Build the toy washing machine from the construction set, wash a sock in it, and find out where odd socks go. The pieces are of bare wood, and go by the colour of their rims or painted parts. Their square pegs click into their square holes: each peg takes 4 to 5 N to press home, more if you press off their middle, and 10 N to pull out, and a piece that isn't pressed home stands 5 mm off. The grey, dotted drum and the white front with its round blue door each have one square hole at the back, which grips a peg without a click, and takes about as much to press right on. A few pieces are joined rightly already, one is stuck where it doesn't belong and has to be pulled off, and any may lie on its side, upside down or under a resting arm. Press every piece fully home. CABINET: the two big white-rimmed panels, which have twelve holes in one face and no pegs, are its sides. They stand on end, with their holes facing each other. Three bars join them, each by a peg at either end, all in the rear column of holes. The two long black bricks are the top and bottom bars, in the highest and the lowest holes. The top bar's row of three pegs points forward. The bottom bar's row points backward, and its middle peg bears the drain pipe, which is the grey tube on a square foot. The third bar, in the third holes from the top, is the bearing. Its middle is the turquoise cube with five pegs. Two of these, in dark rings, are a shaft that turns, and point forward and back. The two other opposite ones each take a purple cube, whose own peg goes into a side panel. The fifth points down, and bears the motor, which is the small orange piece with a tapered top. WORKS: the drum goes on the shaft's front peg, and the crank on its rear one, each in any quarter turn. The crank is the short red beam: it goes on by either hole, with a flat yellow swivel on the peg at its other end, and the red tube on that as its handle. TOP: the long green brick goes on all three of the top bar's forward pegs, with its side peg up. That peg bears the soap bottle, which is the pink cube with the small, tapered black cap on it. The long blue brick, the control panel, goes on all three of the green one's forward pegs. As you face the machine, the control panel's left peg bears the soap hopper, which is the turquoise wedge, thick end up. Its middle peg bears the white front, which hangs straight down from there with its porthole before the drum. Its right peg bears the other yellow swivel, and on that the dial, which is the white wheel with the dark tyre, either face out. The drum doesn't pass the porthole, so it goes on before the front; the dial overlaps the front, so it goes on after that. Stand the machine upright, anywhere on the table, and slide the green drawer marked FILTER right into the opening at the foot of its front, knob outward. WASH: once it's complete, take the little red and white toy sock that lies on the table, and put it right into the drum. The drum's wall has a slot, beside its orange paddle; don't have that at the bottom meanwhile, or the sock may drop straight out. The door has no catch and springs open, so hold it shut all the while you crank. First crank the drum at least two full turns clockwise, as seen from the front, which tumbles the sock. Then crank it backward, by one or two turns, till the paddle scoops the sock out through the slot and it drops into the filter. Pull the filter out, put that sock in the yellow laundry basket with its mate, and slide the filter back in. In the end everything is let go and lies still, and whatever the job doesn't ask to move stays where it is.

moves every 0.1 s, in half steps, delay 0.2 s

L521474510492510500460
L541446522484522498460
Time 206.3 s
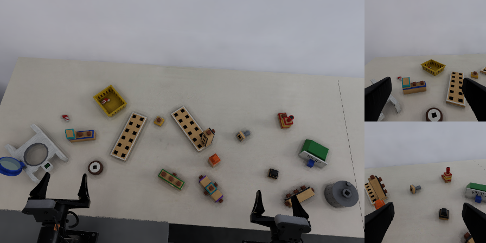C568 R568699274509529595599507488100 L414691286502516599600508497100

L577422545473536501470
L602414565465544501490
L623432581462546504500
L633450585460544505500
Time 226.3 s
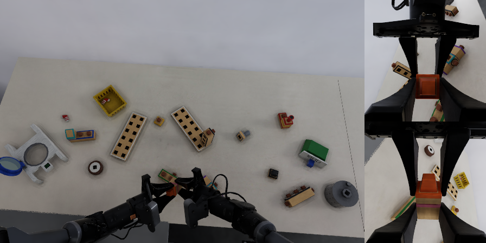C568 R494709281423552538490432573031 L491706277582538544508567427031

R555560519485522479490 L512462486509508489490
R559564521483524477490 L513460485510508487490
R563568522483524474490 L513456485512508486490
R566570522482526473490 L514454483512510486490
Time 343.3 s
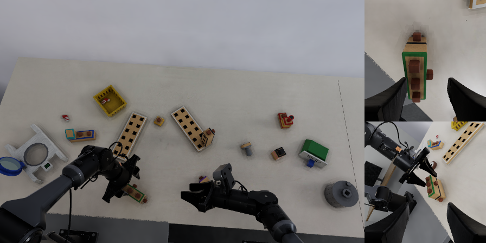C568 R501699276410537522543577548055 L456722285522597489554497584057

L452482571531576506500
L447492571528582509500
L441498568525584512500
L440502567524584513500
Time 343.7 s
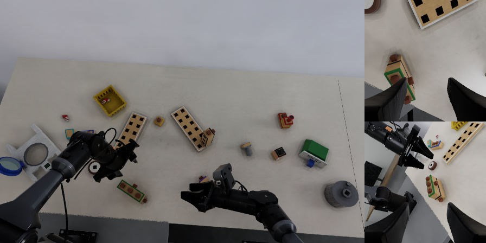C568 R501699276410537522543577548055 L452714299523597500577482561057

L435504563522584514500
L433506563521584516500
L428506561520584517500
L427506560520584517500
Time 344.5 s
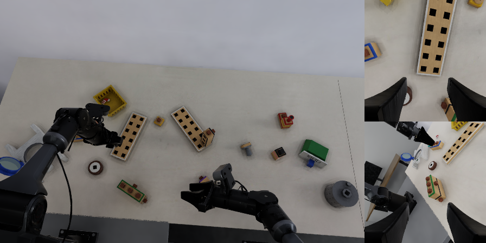C568 R501699276410537522543577548055 L433716320514599507595489470057

L414508547510586521500
L410510545508584523500
L409514538504584521500
L408518531501584521500
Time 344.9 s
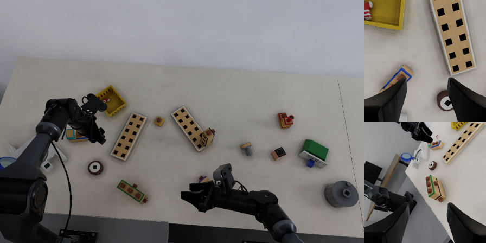C568 R501699276410537522543577548055 L421718329508599509571501430057

L412518527498580521500
L418516521498574518500
L441534493489554511500
L461554465479536507500
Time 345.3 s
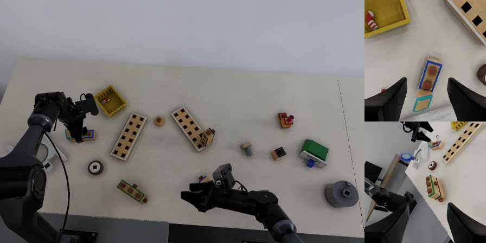C568 R501699276410537522543577548055 L407722336503600509532507406057

L479544464482518504500
L489526472487508501500
L492508483493504501500
L492502489
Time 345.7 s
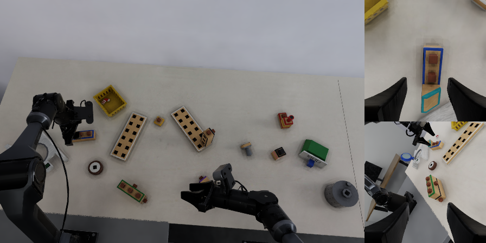C568 R501699276410537522543577548055 L402728334501600502512502401057

L492500489
L492500489
L492500489
L492500489
L492500489
L493500490
L496500493
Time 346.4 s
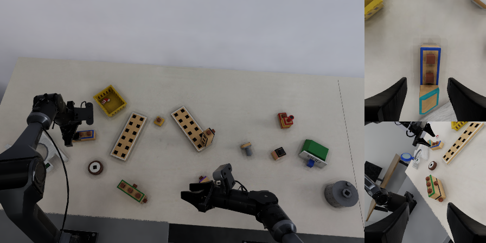C568 R501699276410537522543577548055 L402729333501600501511500401057

L499500496
hold
hold
hold
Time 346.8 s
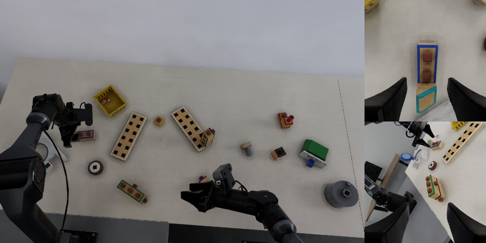C568 R501699276410537522543577548055 L401729332500600499511499401057

hold
L504518501
L508532503501500499500
L511536506
L508538509
L507534510
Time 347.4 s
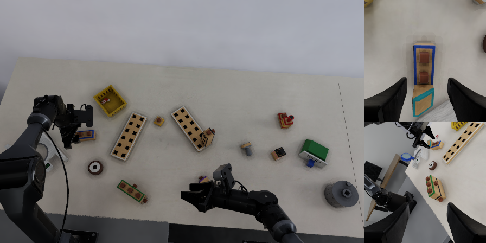C568 R501699276410537522543577548055 L401731331500600498511498401057

L507528510
L507524510
L508522509
L508522509
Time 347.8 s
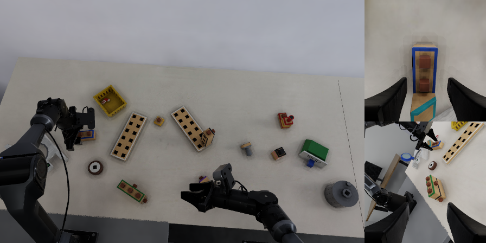C568 R501699276410537522543577548055 L401736331500600498511498401057

L507522507
L507520507
L508520509
L508514509
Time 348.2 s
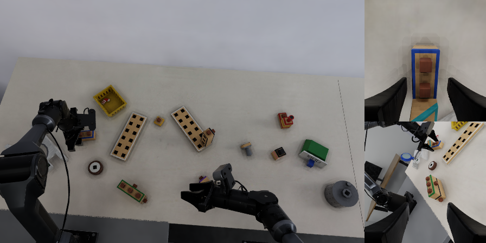C568 R501699276410537522543577548055 L401739331500600498511498401057

L508510509
L507506507
L507506507
L508506506
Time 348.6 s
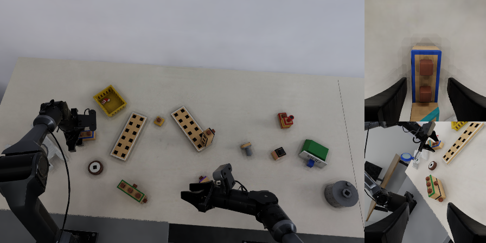C568 R501699276410537522543577548055 L401740331500600498511498401057

L507506507
L507506507
L508504509
L508504509
L508506509
L508504509
L508504509
L508504509
L508504509
L508504509
L507504507
L504502504
L503502503
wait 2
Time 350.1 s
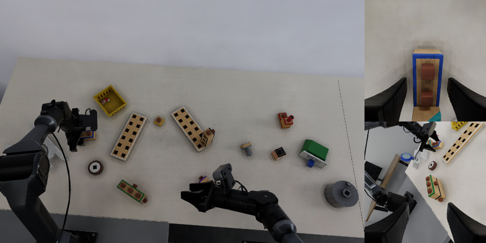C568 R501699276410537522543577548055 L402741332501600499511499401057

L501500501501500499460
L501500501501500499460
L500500500500500500460
L499500499500500500470
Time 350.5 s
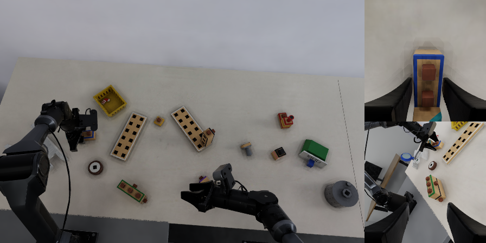C568 R501699276410537522543577548055 L402741332501600499511499401037

L499500499500500500470
L499500499500500500470
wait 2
L503472497
L507442496500502503490
L547432482500510503490
L585430470501518501490
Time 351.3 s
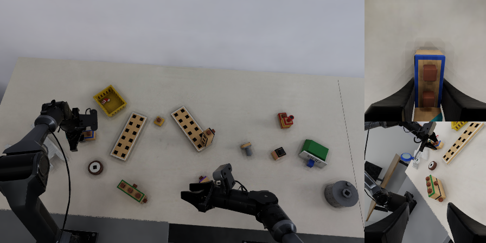C568 R501699276410537522543577548055 L402740332501600499511499401031

L614436454500526500490
L625442437499528501490
L624446424499530501490
L621446416499530501490
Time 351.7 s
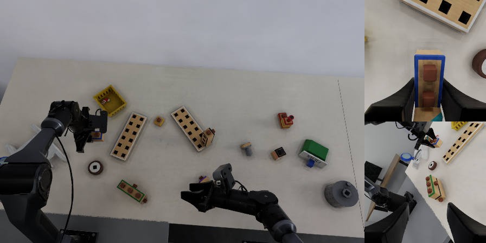C568 R501699276410537522543577548055 L416730327501600500499500400031

L610450404499532501490
L602452395499532501490
L589458383499534501490
L581460377501534501490
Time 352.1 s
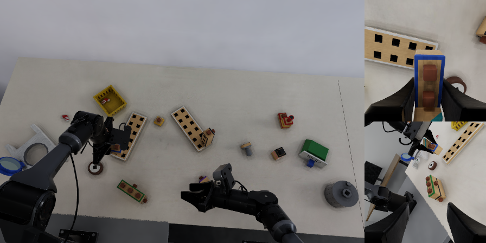C568 R501699276410537522543577548055 L437723313501600499480500402031

L564466368501536501490
L554470364501536501490
L534494389500530503490
L520514414501522501490
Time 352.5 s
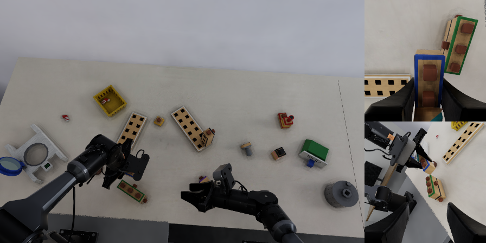C568 R501699276410537522543577548055 L451717292501600500459500409031

L506516455501512501490
L503506486
L504494504
L501492507
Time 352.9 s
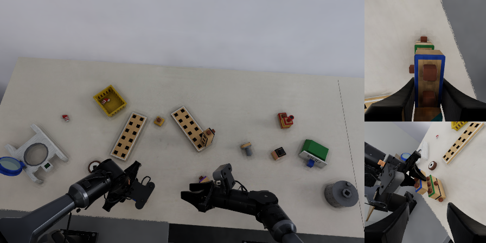C568 R501699276410537522543577548055 L454719278499600497447497415031

L501492507
L501492507
L501492507
L500492506
L500492506
L501492504
L501494504
L501494504
